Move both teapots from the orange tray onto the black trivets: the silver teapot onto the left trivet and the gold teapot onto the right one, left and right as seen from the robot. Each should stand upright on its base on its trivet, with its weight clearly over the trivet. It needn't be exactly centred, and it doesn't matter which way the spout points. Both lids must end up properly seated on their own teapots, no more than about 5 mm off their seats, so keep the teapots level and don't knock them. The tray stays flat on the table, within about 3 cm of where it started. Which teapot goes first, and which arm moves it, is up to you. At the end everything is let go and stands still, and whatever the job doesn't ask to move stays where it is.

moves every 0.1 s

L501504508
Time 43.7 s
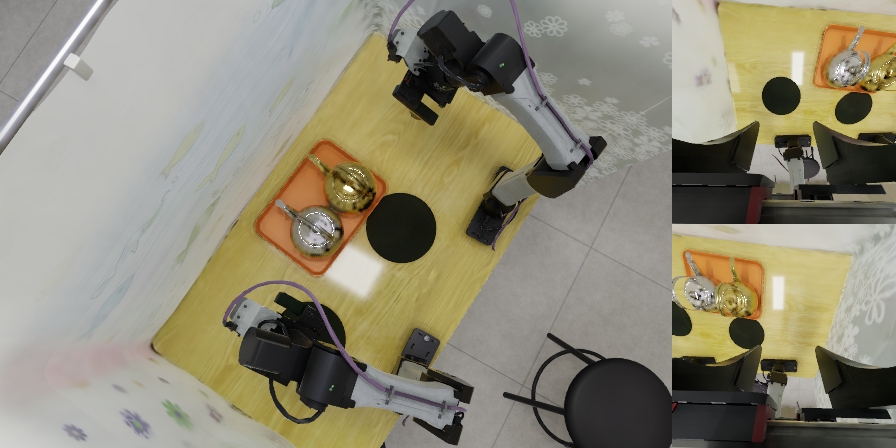C582 R546754348459589521547501588087 L480754232461589526551497586087

L503507516
L505515535500501500500
L508520551501501501500
L508524565501501503500
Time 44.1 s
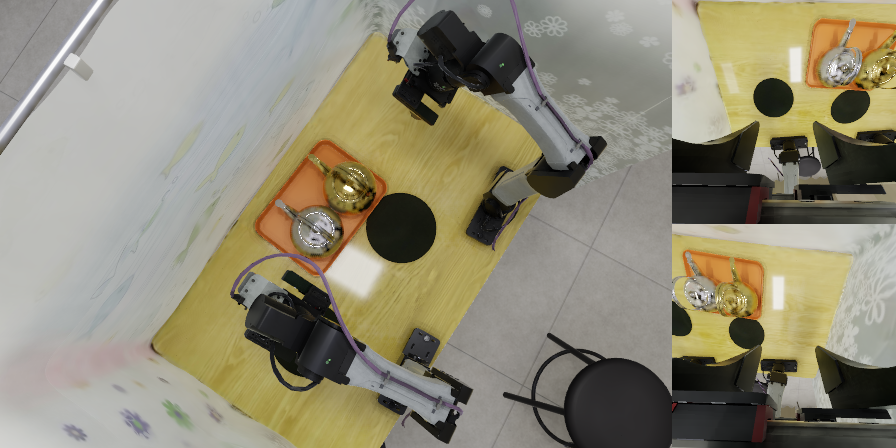C582 R546754348459589521547501588087 L483760243465590526556497583087

L507526571502499504500
L503528574503498505500
L501534575502497504500
L499540574502496504500
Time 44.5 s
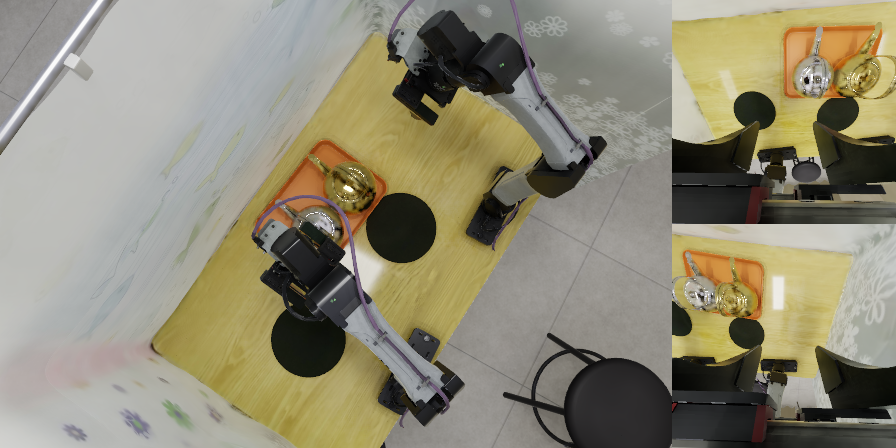C582 R546754348459589521547501588087 L488770267466590528561499579087

L500542573502496504500
L499538561503496504500
L498534551504496504500
L496525535503496504500
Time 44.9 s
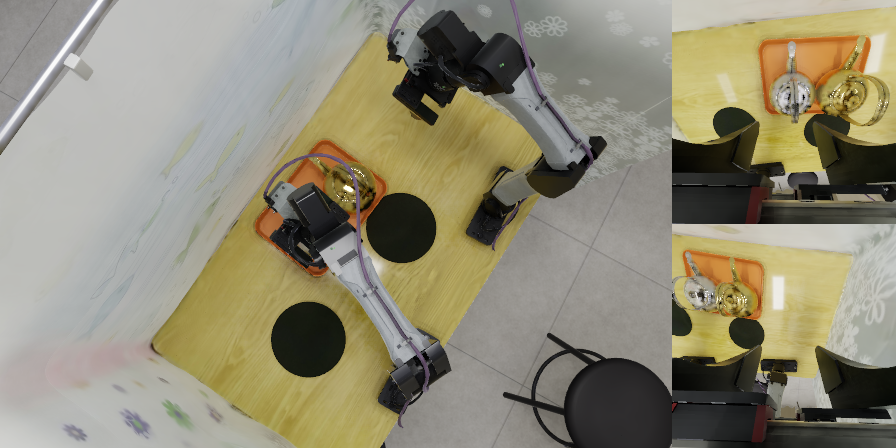C582 R546754348459589521547501588087 L490784285465589528562499578087

L495517525503496504500
L495509515502497503500
L497506508501497502500
L498504505
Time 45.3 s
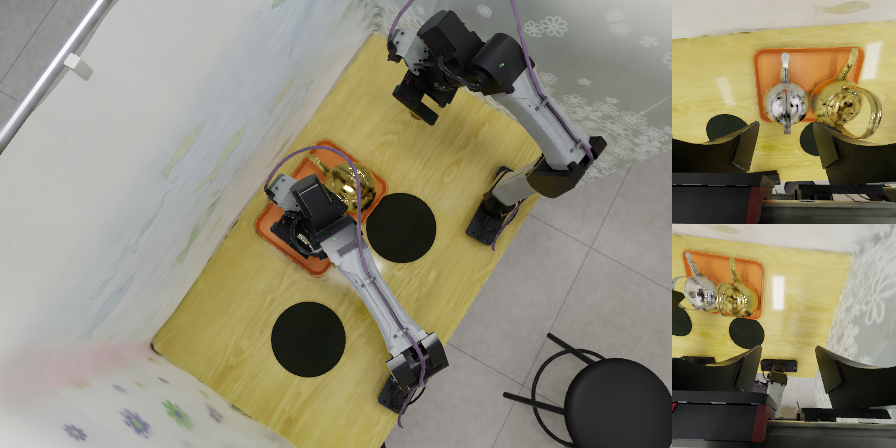C582 R546754348459589521547501588087 L488786289462588530561499579087

L499505503
L500505503
L500505502
L500504502
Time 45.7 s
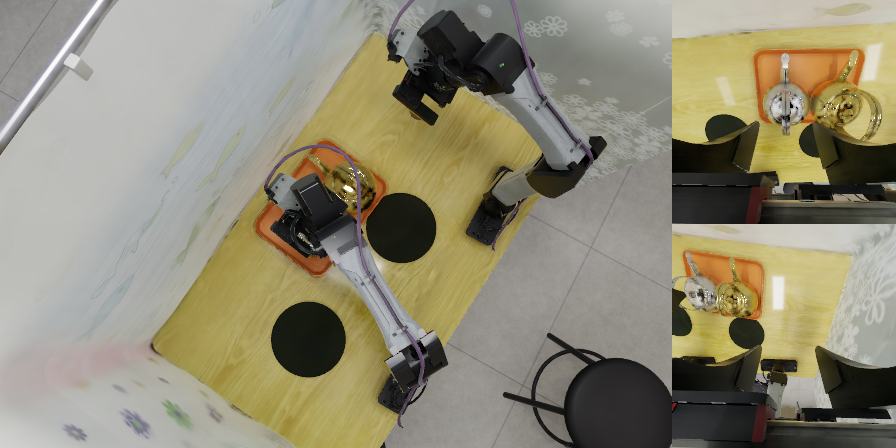C582 R546754348459589521547501588087 L488787290462588529560499580087

L500502501
hold
hold
hold
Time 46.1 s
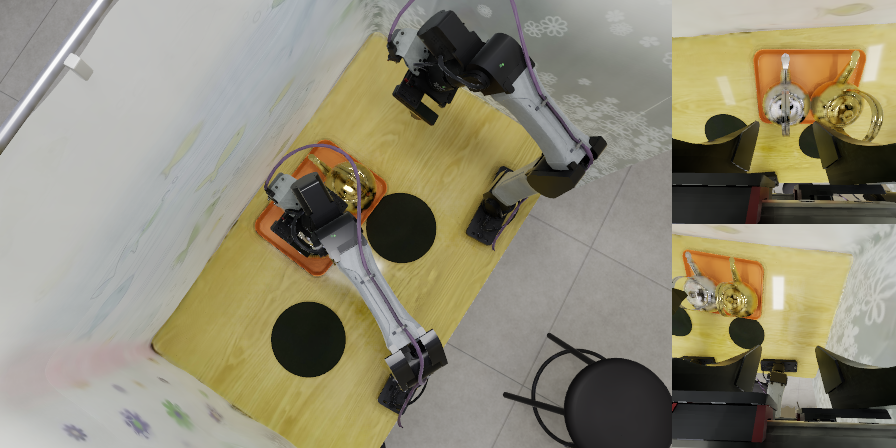C582 R546754348459589521547501588087 L488787290461588529559500580087

hold
L501507499500500500483
L501513498500499500483
L502520498500499500467
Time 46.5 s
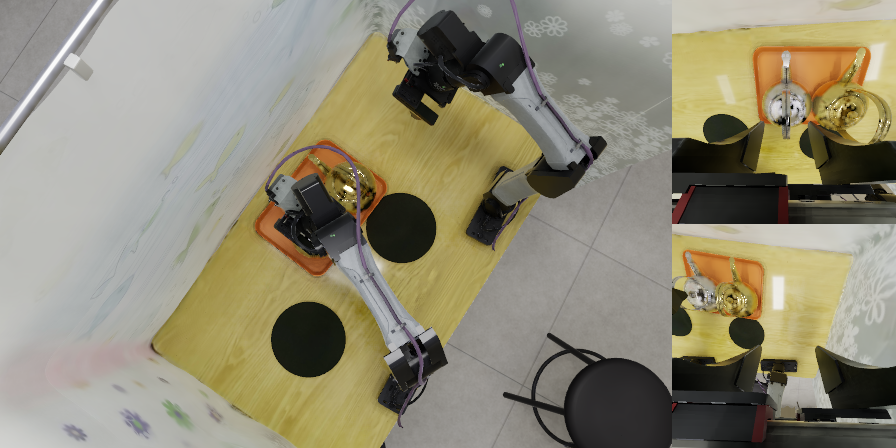C582 R546754348459589521547501588087 L489791289462588527559501581067

L501520499501498501477
L500514502503499501476
L498508503504499502490
L497500504504499502494
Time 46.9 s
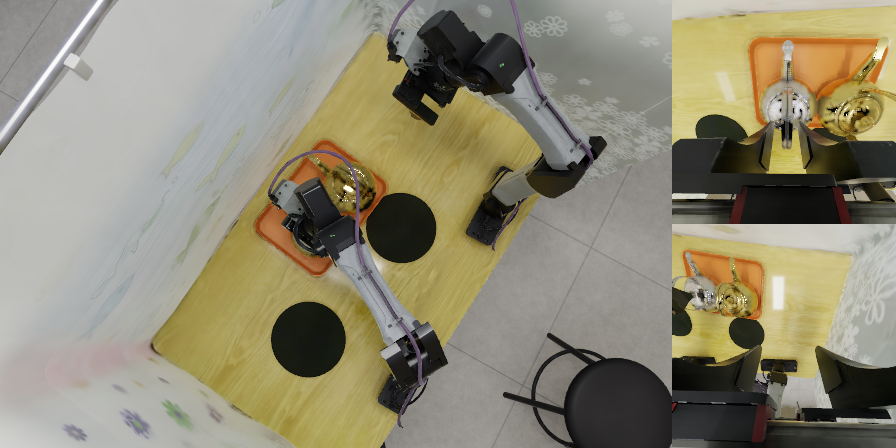C582 R546754348459589521547501588087 L489798289462589526558501581039

L497495503504500502500
L498493502503500502500
L499493501
L500494499
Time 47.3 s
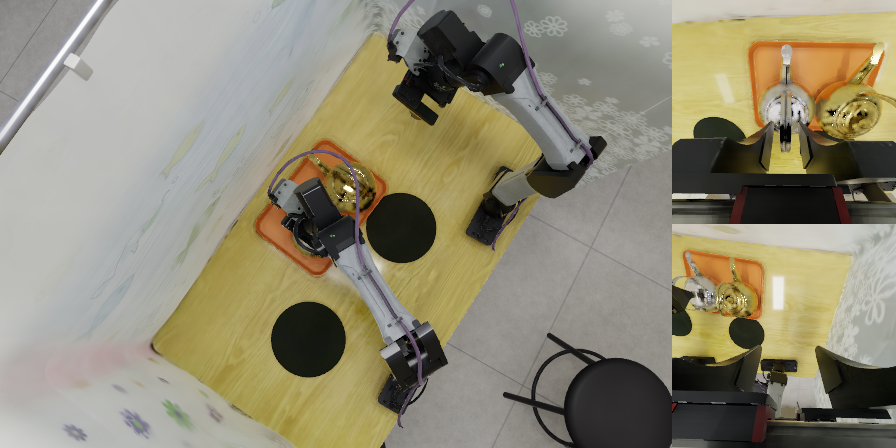C582 R546754348459589521547501588087 L489798290461588527558500581039

L500494499
L500494499
L500493499
L500493499
L500494499
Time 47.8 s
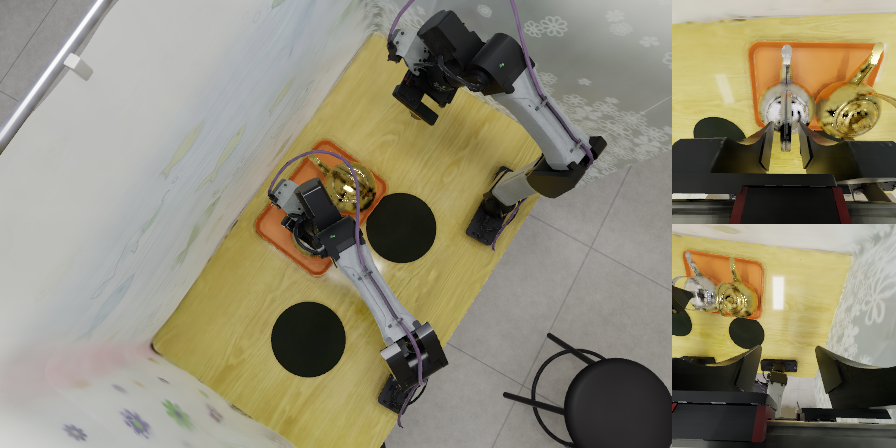C582 R546754348459589521547501588087 L489798290461588528558500581039

L500495499
L500498500
hold
hold
hold
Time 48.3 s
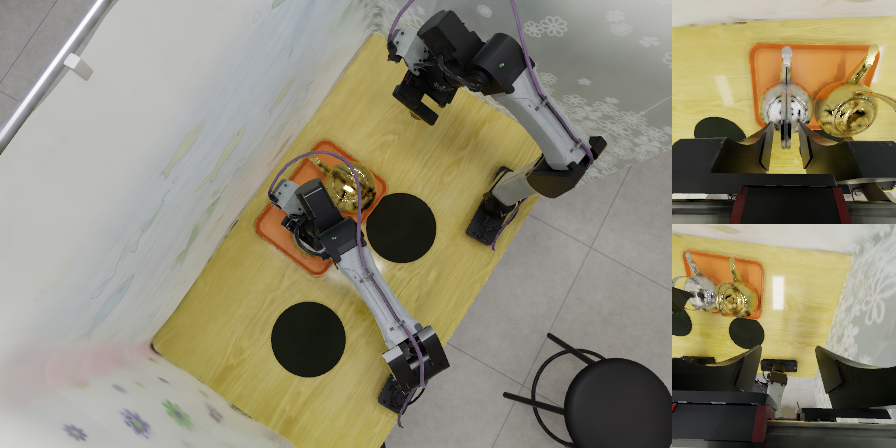C582 R546754348459589521547501588087 L489796289461587529558500581039

L500501500500500500461
L500501500500500500461
L500501500500500500479
L500501500500500499487
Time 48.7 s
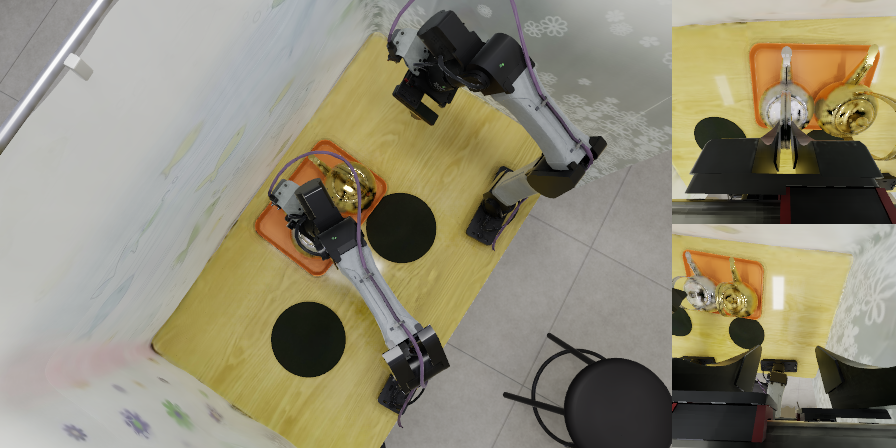C582 R546754348459589521547501588087 L489796289461587529558500581014

L500501500500500500487
L500501500500500500487
L500494499
L499487499
L498472497
L497457495
L495448490
L493447487
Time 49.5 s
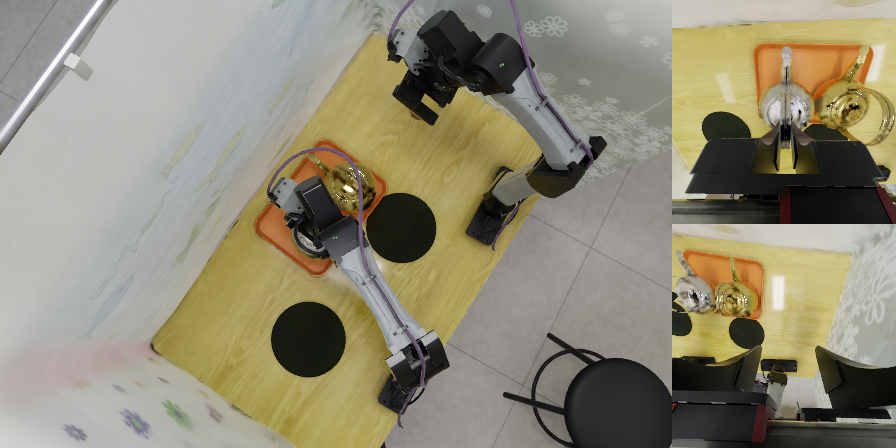C582 R546754348459589521547501588087 L489789288461588527558500582014

R495503496 L493459471
R490506491501501501500 L494466459
R477513481502502502500 L495471447
R467516473503504505500 L497480439502503500490
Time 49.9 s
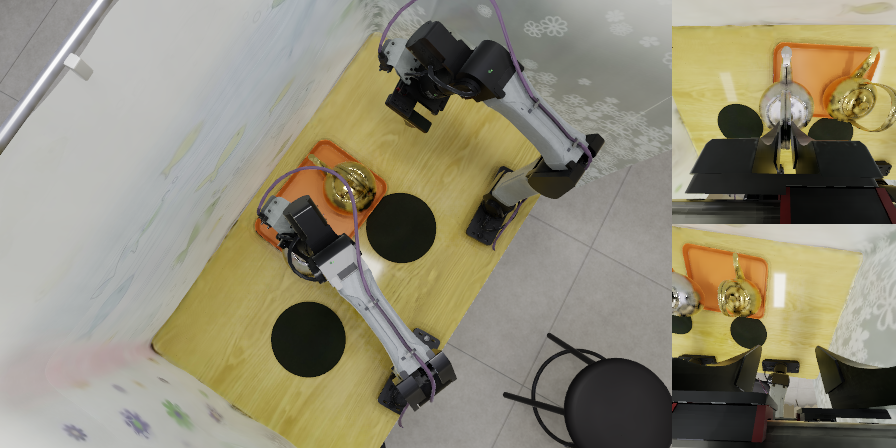C582 R542759344461590518544502590087 L486781275459587526555501584014

R458517467506507508500 L499489433501504499490
R453517467507510511500 L499492434501505499490
R449519468508513513500 L499492437502507499490
R447521471508515515500 L498491439503508500490
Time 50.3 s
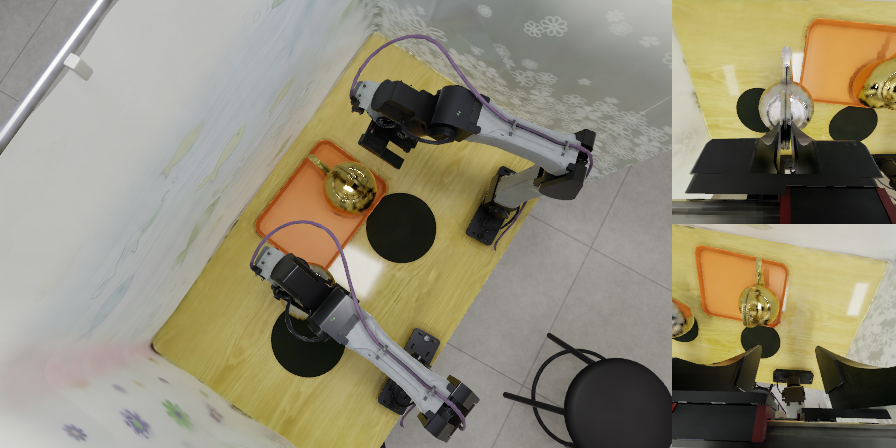C582 R529769329458588521544499590087 L484780251459588523552501586014

R448524474508516516500 L498493443503508500490
R448525475508515516500 L500495447503509500490
R453524482507514514500 L501501458503510500490
R458524487506513512500 L502507467503511500490
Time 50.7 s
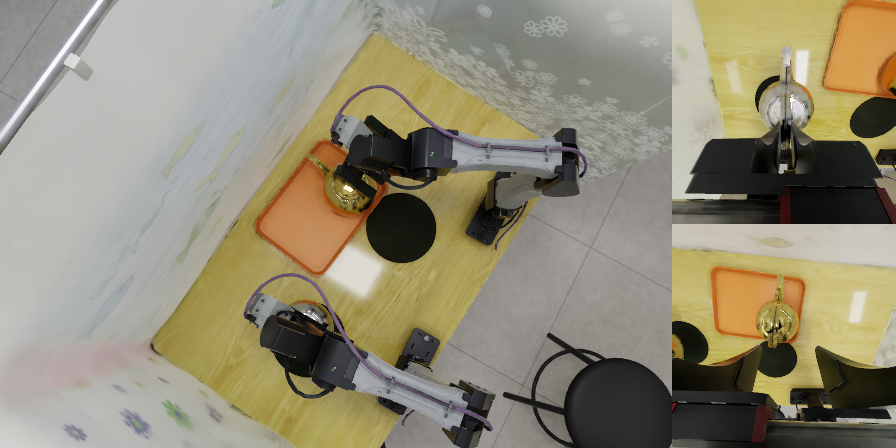C582 R517779318452583530550498587087 L483781231460589522551501586014

R468518494504511510500 L502515479503511501490
R476513497503509508500 L501520487504510501490
R483504501502507507500 L497516497505509503490
R489502502502505505500 L492510504506507506490
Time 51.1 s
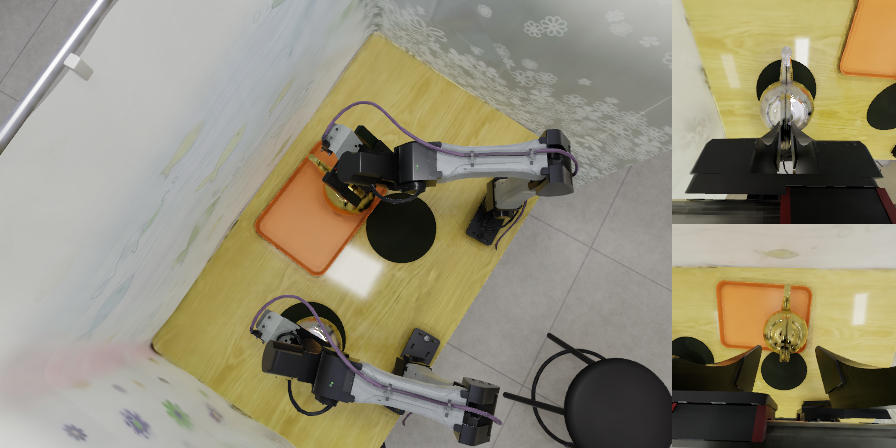C582 R511783316449579534554499584087 L486791223466591522554500584014

R493502503502504503500 L489499509506506507490
R496503502502504502500 L488492510506505508490
R496502502502503501500 L489489509506504507490
R497503501502503501500 L491489508506504506490
